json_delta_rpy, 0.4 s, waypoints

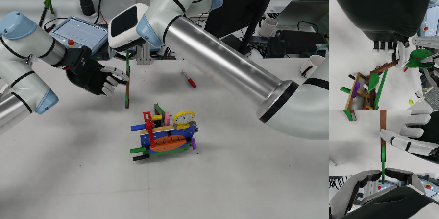R 763 70 228, 16 5 -99, -1 100 5, 4, tips 22 116 199, 29 134 200, 11 102 144, -14 105 142, -31 108 141. L 703 70 176, -20 -97 -12, 17 9 -98, 22, tips -29 102 209, -31 138 211, -15 98 148, 10 103 143, 26 109 141. Camera 189 -13 804, 52 -6 -85, -5 -100 4

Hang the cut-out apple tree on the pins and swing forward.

{"right": {"rotation": {"roll": 0.0, "pitch": 0.0, "yaw": -0.1}, "grip": 0.00, "thumb": {"thumb_x": 0.2, "thumb_y": -0.4, "thumb_z": 0.3}, "index": {"index_x": 0.0, "index_y": 0.4, "index_z": 0.2}}, "left": {"position": {"x": 1.4, "y": 8.5, "z": 1.0}, "rotation": {"roll": 0.1, "pitch": 0.1, "yaw": 0.1}, "grip": 0.32, "middle": {"middle_x": 0.0, "middle_y": 0.0, "middle_z": -0.1}, "ring": {"ring_x": -0.1, "ring_y": 0.0, "ring_z": -0.3}, "little": {"little_x": 0.0, "little_y": 0.0, "little_z": -0.1}}}
